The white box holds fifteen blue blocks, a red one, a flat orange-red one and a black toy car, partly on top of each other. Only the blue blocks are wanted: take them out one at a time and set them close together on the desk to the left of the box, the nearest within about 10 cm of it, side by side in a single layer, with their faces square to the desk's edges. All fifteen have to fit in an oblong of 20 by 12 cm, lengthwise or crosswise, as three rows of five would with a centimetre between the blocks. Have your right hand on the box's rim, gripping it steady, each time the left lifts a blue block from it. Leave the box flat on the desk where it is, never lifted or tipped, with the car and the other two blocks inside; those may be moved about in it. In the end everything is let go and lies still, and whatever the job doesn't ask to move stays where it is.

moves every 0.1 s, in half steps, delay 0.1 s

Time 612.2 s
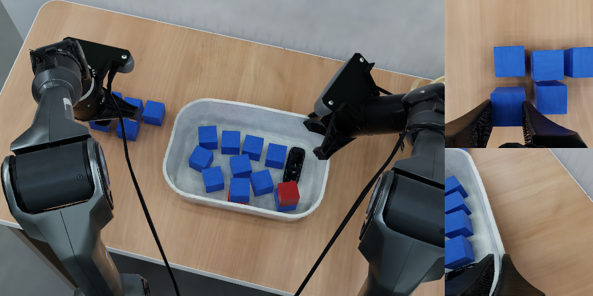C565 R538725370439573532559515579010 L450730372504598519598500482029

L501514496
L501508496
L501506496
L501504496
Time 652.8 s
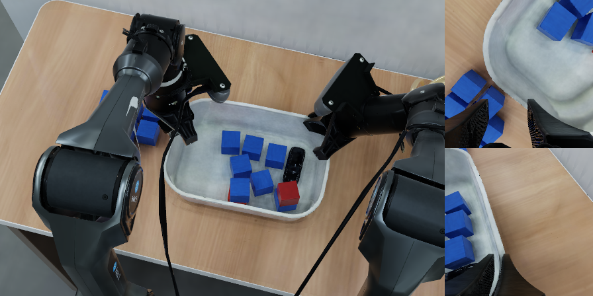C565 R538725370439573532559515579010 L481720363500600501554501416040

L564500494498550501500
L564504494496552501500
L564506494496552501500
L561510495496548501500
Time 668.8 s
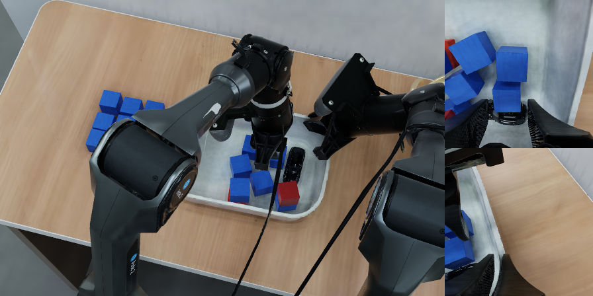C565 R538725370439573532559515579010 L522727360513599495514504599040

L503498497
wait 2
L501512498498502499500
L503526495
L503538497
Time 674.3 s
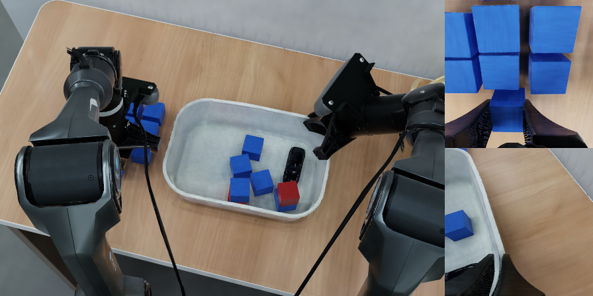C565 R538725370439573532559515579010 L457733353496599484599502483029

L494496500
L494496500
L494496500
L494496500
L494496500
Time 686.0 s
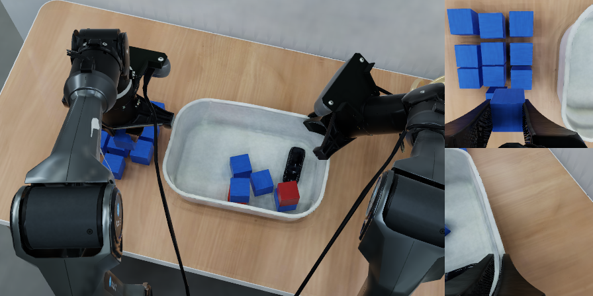C565 R538725370439573532559515579010 L463716358499600503599501484029

L418516488494502502490
L442514490
L452530492
L460538496
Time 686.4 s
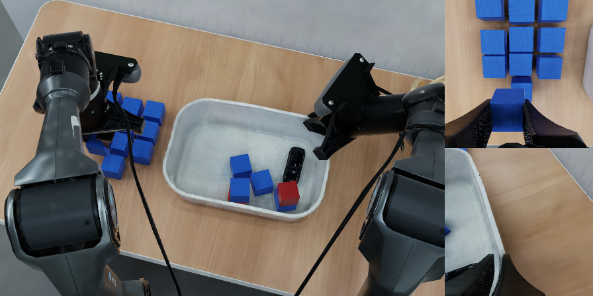C565 R538725370439573532559515579010 L453718355499600500599500484029

L460546498
L469536500500502500490
L480534501
L488532501
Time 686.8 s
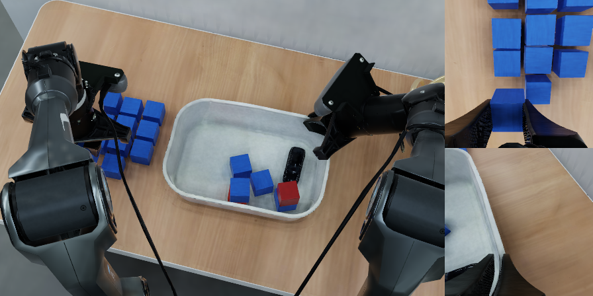C565 R538725370439573532559515579010 L447724355500600498599500484029

L494532502
L496528501
L496524501
L496522501
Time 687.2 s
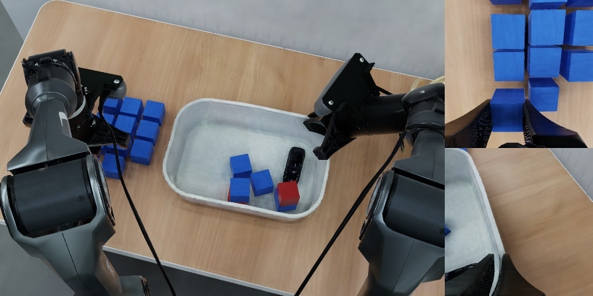C565 R538725370439573532559515579010 L447729355500600498599500484029

L496520501
L494520502
L496516501
L496512499
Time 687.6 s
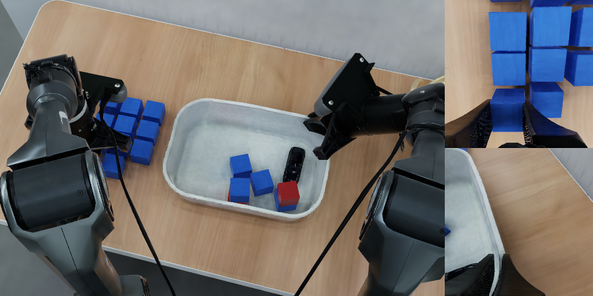C565 R538725370439573532559515579010 L446731355500600498599499483029

L498506499
L498504499
L498504501
L498504501
L498504501
L498504501
L498504501
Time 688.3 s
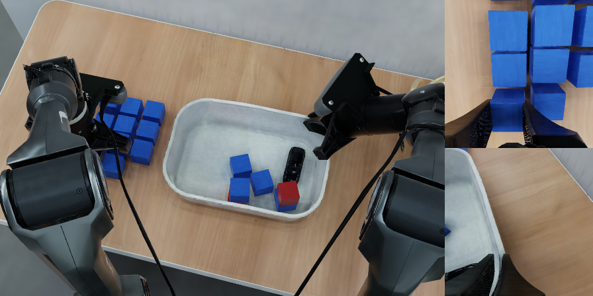C565 R538725370439573532559515579010 L446732355500600499599500483029

L498502499
hold
hold
hold
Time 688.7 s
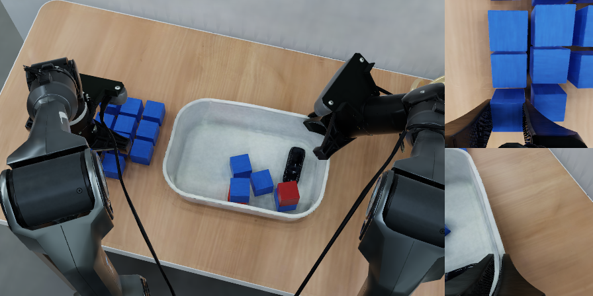C565 R538725370439573532559515579010 L446733355500600499599500483029

hold
L504506501
L509510502
L509514502
L507514502
L504510501500500500514
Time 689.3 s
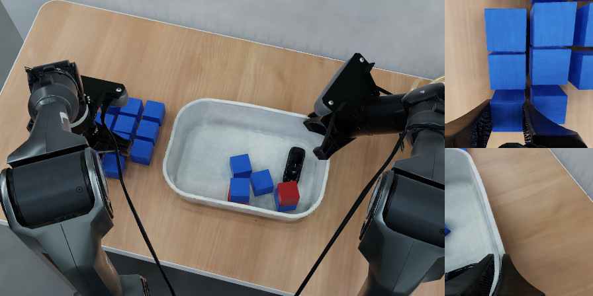C565 R538725370439573532559515579010 L447734354500600499598500483029

L504506501500500500506
L504502501
hold
hold
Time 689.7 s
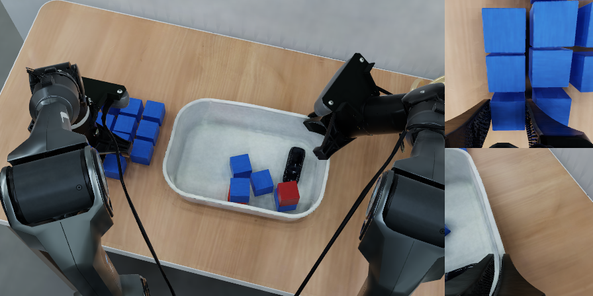C565 R538725370439573532559515579010 L447735355500600499598500483035

hold
hold
L502480501
L502460499
L506438500
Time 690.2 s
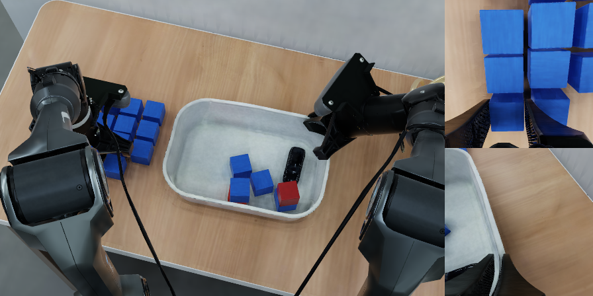C565 R538725370439573532559515579010 L447734355500600499598500482035

L512420499500496500500
L539426498500492500509
L561436495500488500509
L556456494500488500505
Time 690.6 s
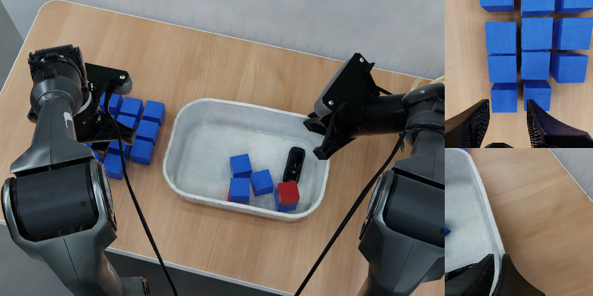C565 R538725370439573532559515579010 L450725355500600499599500484041

L563468494502484499500
L571474496502482499500
L580478496502480499500
L585482493502478499500
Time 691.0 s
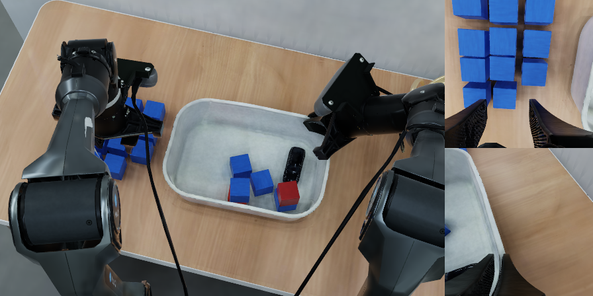C565 R538725370439573532559515579010 L461721355499600499600501491043

L587486492502476499500
L585488493502478499500
L587488492500478500500
L587488492500478500500
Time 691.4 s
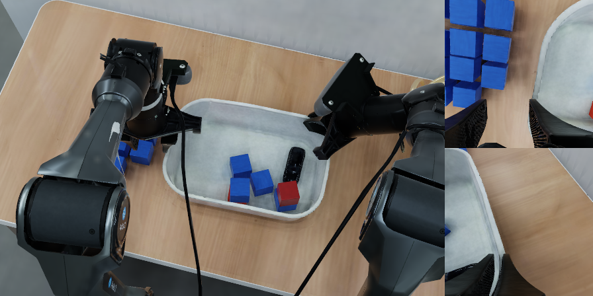C565 R538725370439573532559515579010 L475721355498600499600502501043

L585490494499476498500
L585494494499476498500
L587498494498476499500
L587498492498478499500
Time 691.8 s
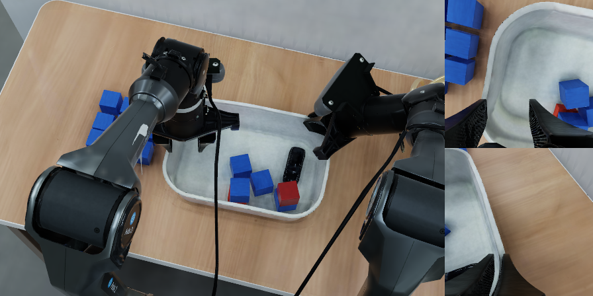C565 R538725370439573532559515579010 L489720354497600500599502512043

L581502494498480499500
L571506494498482499500
L561508495498484499500
L550506495499486498500
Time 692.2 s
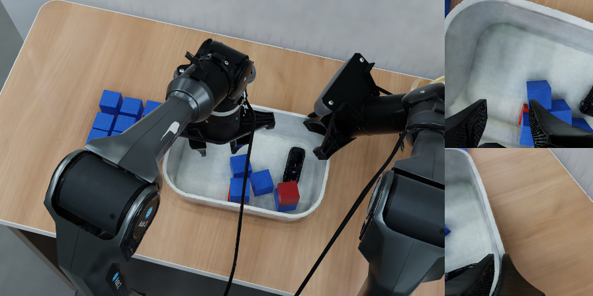C565 R538725370439573532559515579010 L502721354497600500598503520043

L539502498499488498500
L529506499501492498500
L523510500501494498500
L519512501
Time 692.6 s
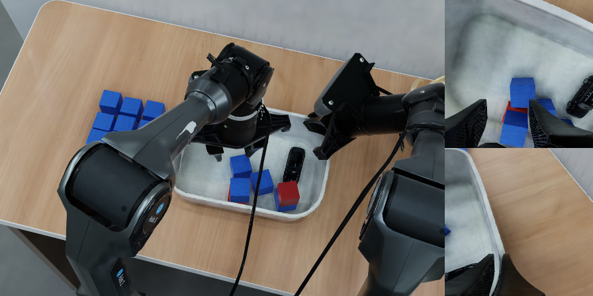C565 R538725370439573532559515579010 L507723353496600499597504525043

L517512502
L515514500
L514514498
L512514497
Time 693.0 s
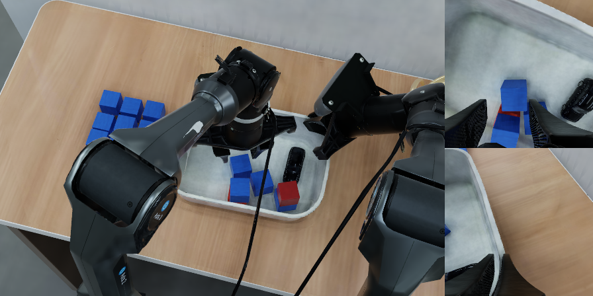C565 R538725370439573532559515579010 L509725353496600500597504526043

L508508498
L506504498
L504500499
hold
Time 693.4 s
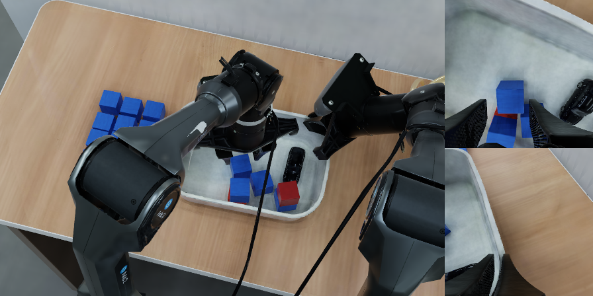C565 R538725370439573532559515579010 L510727353496600500596504526043

hold
hold
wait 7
L500512500
L498526501
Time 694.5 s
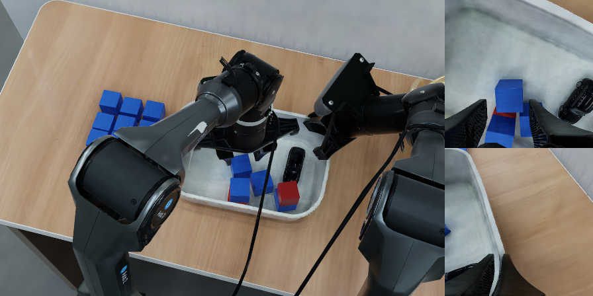C565 R538725370439573532559515579010 L510727353497600500596503527043

L498538501
L498544499
L498536501
L498526501
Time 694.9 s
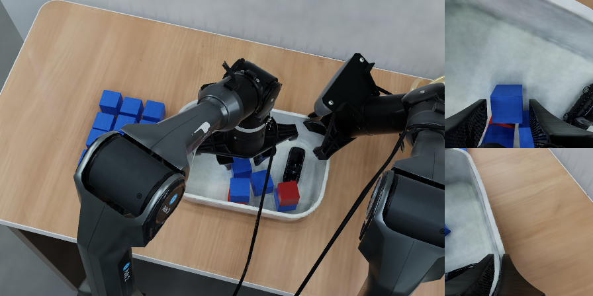C565 R538725370439573532559515579010 L510732353497600500596503526043

L498514501
L496506499
L496504499498498501460
L496502499498498501460
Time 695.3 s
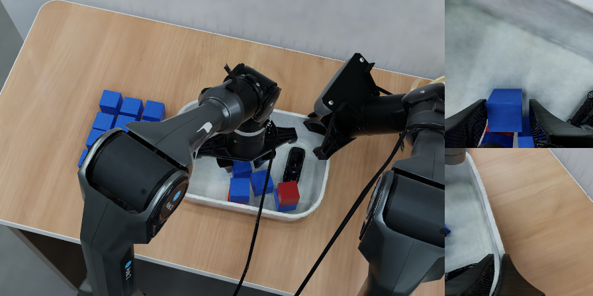C565 R538725370439573532559515579010 L510734353497600500596503526037

L496502499498500501471
L496502499498500501471
L496502499498500501471
L496478499
L494454500
L484422500504508499490
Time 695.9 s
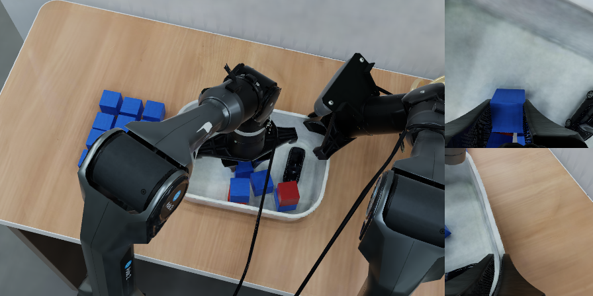C565 R538725370439573532559515579010 L511734353497600499596503527030

L471396499507516496490
L442398500511524495490
L419408498512528497490
L406438497510528499490
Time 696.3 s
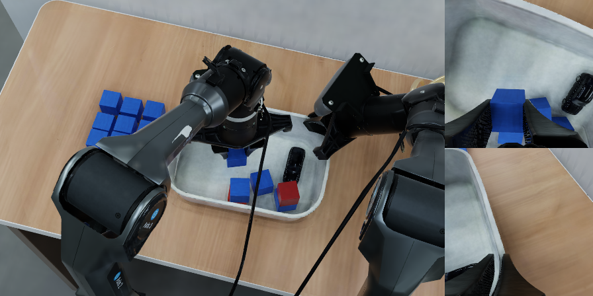C565 R538725370439573532559515579010 L506720353500600503598499520030

L403462492507526502490
L406478489505526505490
L406490489503526505490
L405496492500526506490
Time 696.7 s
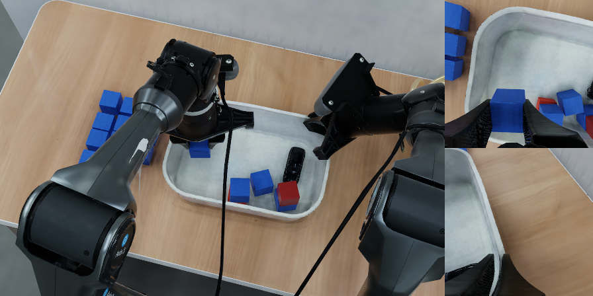C565 R538725370439573532559515579010 L492714353502600507600498507029

L407502491500526506490
L409512491496526507490
L413524490493526506490
L425524490493524506490
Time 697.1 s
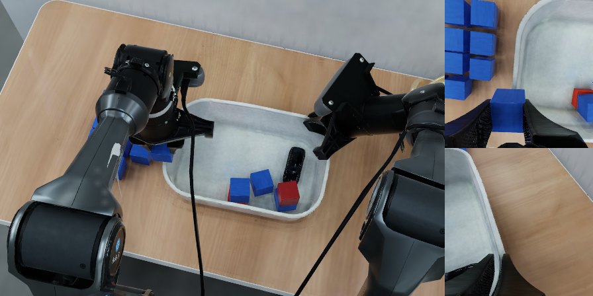C565 R538725370439573532559515579010 L477716351501600504600500495029

L443538494495520505490
L460548498495516503490
L469552500495512503490
L478538502497508503490
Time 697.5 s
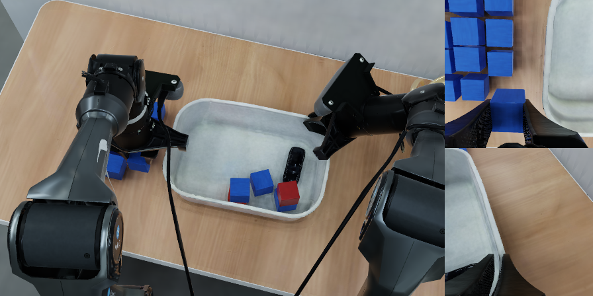C565 R538725370439573532559515579010 L469722350500600500599500486029

L486530502499506502490
L490528501
L492528500
L492526500
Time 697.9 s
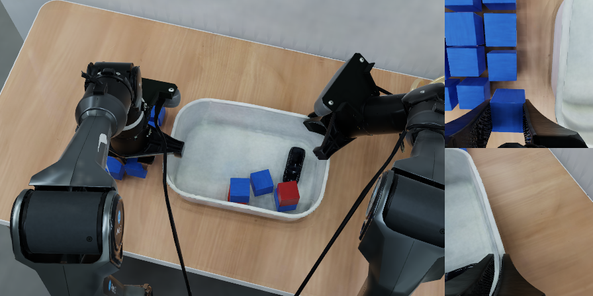C565 R538725370439573532559515579010 L468727350500600499599499485029

L492522502
L492520500
L494520500
L494520500
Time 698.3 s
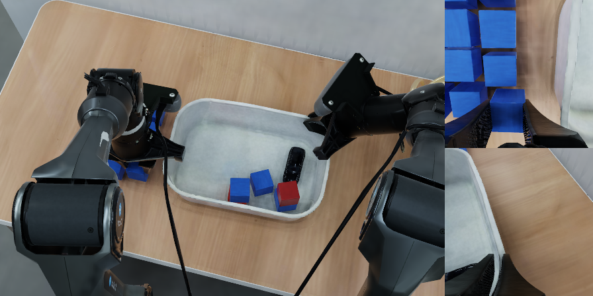C565 R538725370439573532559515579010 L468731350501600499599499484029

L494514500
L492508500
L492504500
L491502498
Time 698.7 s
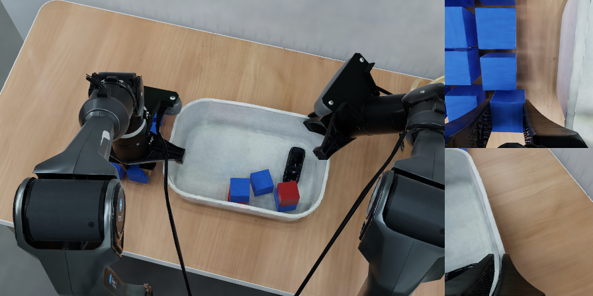C565 R538725370439573532559515579010 L468732350501600499599499484029

L493502498
L493502498
L493502498
L493502498
L492502500
L494500500
L496500499
hold
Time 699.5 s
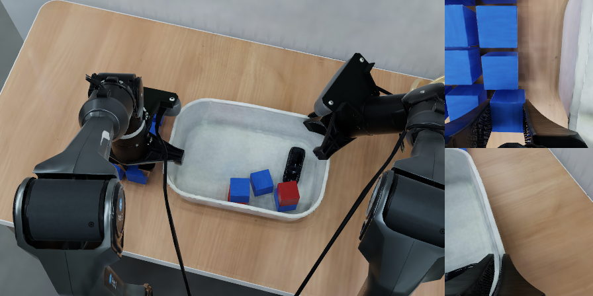C565 R538725370439573532559515579010 L467733350500600499599500484029

hold
L491504506
L486508510
L488512509
L494510508
L498506507502502499514
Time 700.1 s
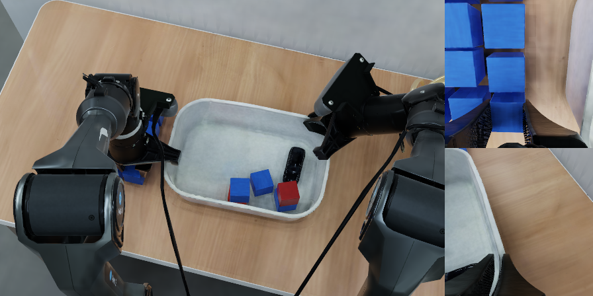C565 R538725370439573532559515579010 L466734350500600498599500484029

L499502504500500500505
hold
hold
hold
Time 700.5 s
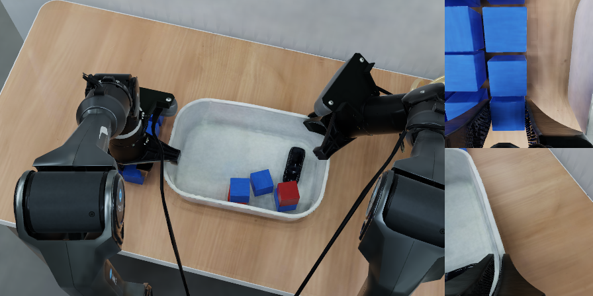C565 R538725370439573532559515579010 L466735351500600499599500483034

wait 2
L500476500
L500454500
L508430498
L515412494
